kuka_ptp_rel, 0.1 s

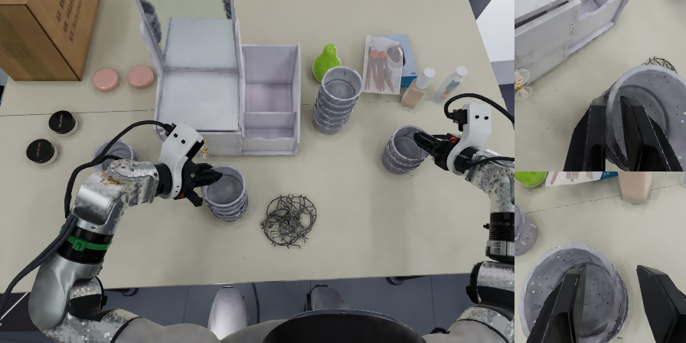R joints -44 -50 6 30 55 55 17, 400 -256 76, 71 27 -64, 10 -95 -29, 37. L joints -34 73 -11 -11 -71 66 -30, 292 146 114, 39 -64 -66, -65 -70 30, 11. Camera 70 62 694, 37 2 -93, 5 -100 0

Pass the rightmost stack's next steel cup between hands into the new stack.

R: PTP_REL {A1 0.08, A2 -0.09, A3 0.00, A4 0.05, A5 -0.02, A6 -0.02, A7 0.11}
R: GRIP(38.2)
L: PTP_REL {A1 0.06, A2 -0.02, A3 -0.01, A4 -0.01, A5 0.03, A6 -0.04, A7 0.01}
L: GRIP(0.0)
